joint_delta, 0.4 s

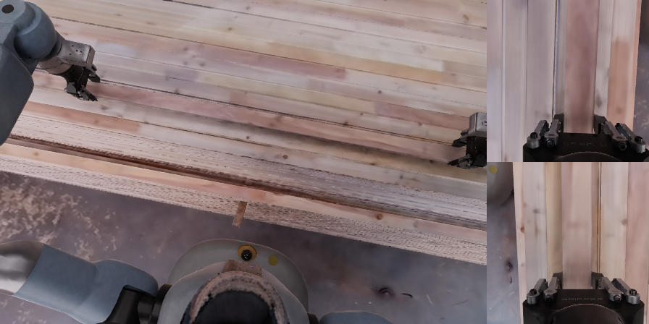R joints -79 -41 42 82 41 -1 -77, 466 -458 799, 7 0 -100, 100 0 7, 40. L joints 78 43 -40 -82 -43 1 76, 464 462 798, 8 -1 -100, -100 -1 -8, 40. Camera 140 8 1628, 25 5 -97, 19 -98 0

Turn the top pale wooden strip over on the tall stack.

R502503500501498500505514 L504503499504499499499515
